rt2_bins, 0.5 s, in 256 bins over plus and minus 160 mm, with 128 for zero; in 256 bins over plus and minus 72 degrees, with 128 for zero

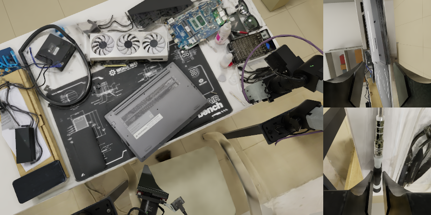R 141 -396 22, 7 6 -100, 100 -4 7, 15. L 64 140 32, 76 -62 -21, -18 11 -98, 48. Camera 106 67 812, 17 -8 -98, -42 -91 0

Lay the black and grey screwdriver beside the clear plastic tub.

0 127 128 128 128 128 128 255 128 129 114 128 125 129 114
